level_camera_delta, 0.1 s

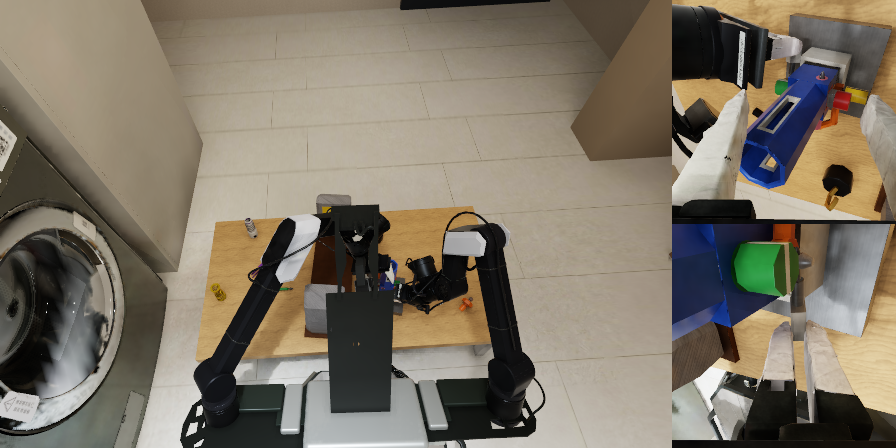R 157 1102 457, -46 85 23, 86 50 -13, 7. L 92 982 465, 36 90 -24, -91 39 10, 70. Camera 1439, -2 83 56, 100 3 0

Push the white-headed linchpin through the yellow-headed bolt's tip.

R505501499499498499493 L500500500500500500501
